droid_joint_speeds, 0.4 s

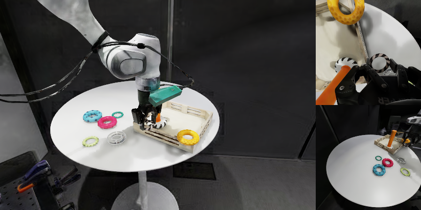R joints 18 25 -19 -121 18 143 -105, 573 -21 99, -1 2 -100, -100 -2 1, 60. Camera 189 -478 520, 61 63 -48, 72 -69 0

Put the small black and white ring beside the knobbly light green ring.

[0.15, -0.13, 0.05, -0.24, -0.05, 0.14, 0.20, 0.78]
